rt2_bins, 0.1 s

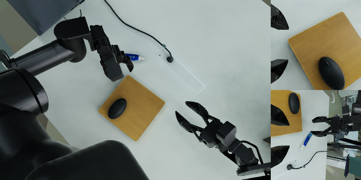R 354 27 214, -3 90 -43, 100 6 5, 45. L 293 315 103, 9 -26 -96, -94 31 -17, 66. Camera 142 43 957, 16 20 -97, 77 -64 0

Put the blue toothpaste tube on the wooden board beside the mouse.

0 128 128 128 128 128 128 148 135 134 127 123 129 142 95
